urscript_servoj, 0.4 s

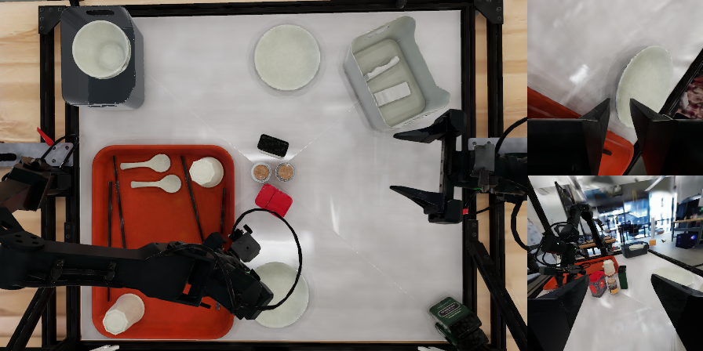R joints -1 5 1 0 7 10, 27 -217 173, 14 99 -6, 97 -15 -17, 80. L joints -23 115 69 -14 10 -74, -203 40 28, -34 -40 -85, -55 -64 53, 23. Camera 6 -9 697, 0 3 -100, -1 -100 -3
servoj([-0.0207, 0.0844, 0.0196, -0.0057, 0.1166, 0.1681]) # right
rq_move(0) # right
servoj([-0.3929, 2.0122, 1.2108, -0.2524, 0.1688, -1.2948]) # left
rq_move(180) # left

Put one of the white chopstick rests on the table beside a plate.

servoj([-0.4813, 0.4409, 0.3289, -0.3823, -0.3003, -0.1764]) # right
rq_move(120) # right
servoj([-0.3824, 1.9173, 1.1563, -0.2785, 0.1629, -1.2810]) # left
rq_move(178) # left
